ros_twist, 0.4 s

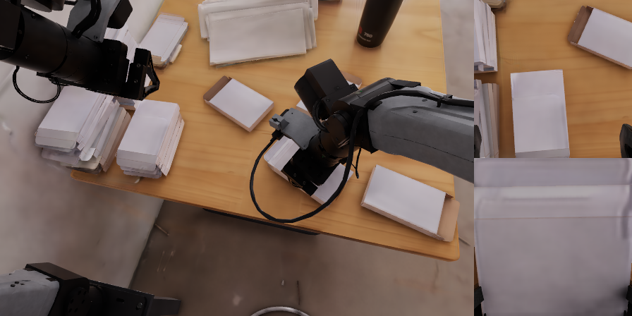R 323 -35 24, 13 23 -97, 87 -49 0, 86. L 334 270 222, 50 -4 -87, -9 -100 0, 97. Camera 63 1 546, 43 18 -88, 20 -98 -10

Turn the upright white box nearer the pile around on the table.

right_twist: {linear: {x: 0.001, y: -0.001, z: -0.001}, angular: {x: 0.00, y: 0.01, z: 0.01}}
right_gripper: {position: 0.098}
left_twist: {linear: {x: 0.002, y: 0.000, z: -0.002}, angular: {x: 0.00, y: 0.01, z: 0.00}}
left_gripper: {position: 0.098}
